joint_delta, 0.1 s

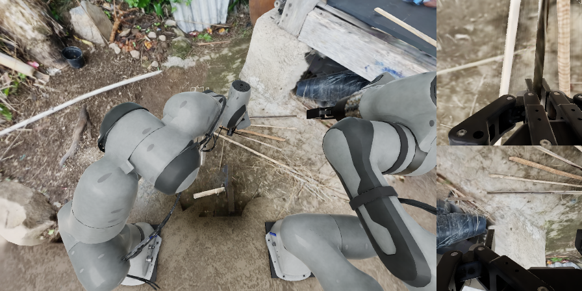R joints -3 -64 -6 -162 -3 126 -6, 349 -357 394, 49 0 -87, -1 100 -1, 88. L joints -53 37 14 -105 -10 139 80, 497 -100 36, 1 2 -100, 93 -38 0, 10. Camera -6 -5 903, 44 -2 -90, -2 -100 2

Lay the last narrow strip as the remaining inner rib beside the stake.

L505519496504496516504491
